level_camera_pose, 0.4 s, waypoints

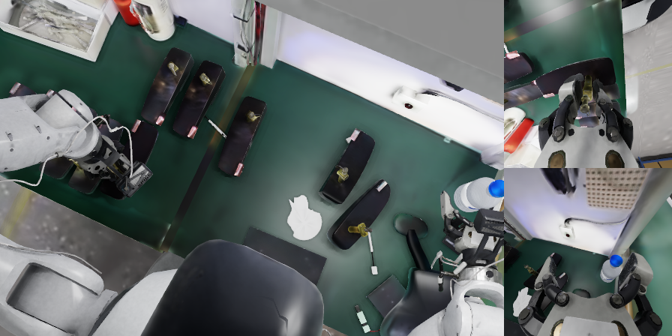R 429 957 104, 16 25 95, 99 1 -17, 120. L -297 1088 173, 16 97 -19, -66 -4 -75, 15. Camera 1227, 0 99 16, 100 0 0
R607739276516525595599501483120 L426772293516597481434496425015

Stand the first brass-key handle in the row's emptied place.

L423778295515597480434495425000
